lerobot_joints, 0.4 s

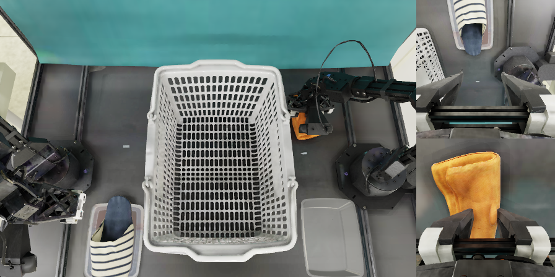R joints -45 1 44 0 45 -136, 198 -272 24, 2 1 -100, -2 100 1, 28. L joints -46 -29 17 0 101 47, -148 327 292, -1 0 -100, 5 100 0, 63. Camera -239 21 953, 35 0 -94, 1 -100 0
{"right_j1.pos": -44.9, "right_j2.pos": 0.5, "right_j3.pos": 44.0, "right_j4.pos": -0.1, "right_j5.pos": 44.7, "right_j6.pos": -135.9, "right_grip.pos": 43, "left_j1.pos": -46.3, "left_j2.pos": -28.6, "left_j3.pos": 17.4, "left_j4.pos": -0.2, "left_j5.pos": 100.7, "left_j6.pos": 46.5, "left_grip.pos": 99}

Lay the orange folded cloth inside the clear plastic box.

{"right_j1.pos": -44.5, "right_j2.pos": -6.6, "right_j3.pos": 41.0, "right_j4.pos": -0.2, "right_j5.pos": 56.0, "right_j6.pos": -135.7, "right_grip.pos": 0, "left_j1.pos": -46.3, "left_j2.pos": -28.6, "left_j3.pos": 17.4, "left_j4.pos": -0.2, "left_j5.pos": 100.7, "left_j6.pos": 46.5, "left_grip.pos": 100}
